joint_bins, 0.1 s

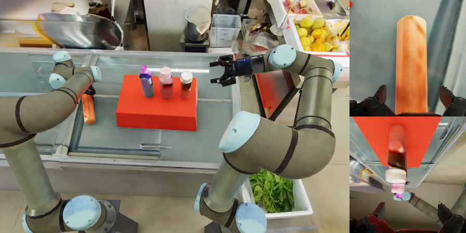R joints 65 -77 84 -50 -30 -145, 563 -166 376, 2 94 -33, -100 0 -7, 88. L joints 98 -55 85 -112 -92 -11, 618 526 51, -13 -5 -99, -35 94 0, 87. Camera -90 -43 1056, 53 3 -85, 5 -100 0

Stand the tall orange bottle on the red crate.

128 128 128 128 128 128 255 128 129 129 127 128 128 255
